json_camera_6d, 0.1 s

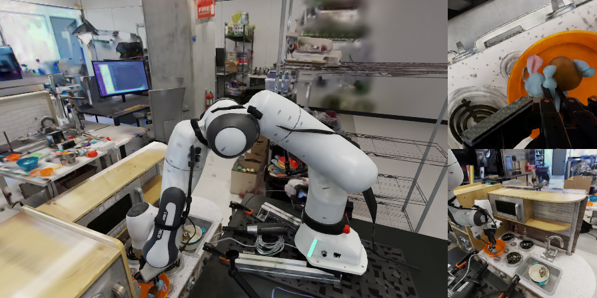R -256 495 856, 3 90 43, -71 32 -63, 9. Camera 894, 0 -91 -42
{"arm": {"position": [-0.256, 0.495, 0.856], "rotation": [0.703, 0.281, -0.653, -0.710, 0.320, -0.627], "gripper": 0.009}}

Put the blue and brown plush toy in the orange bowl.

{"arm": {"position": [-0.266, 0.508, 0.858], "rotation": [0.705, 0.296, -0.644, -0.709, 0.296, -0.640], "gripper": 0.000}}
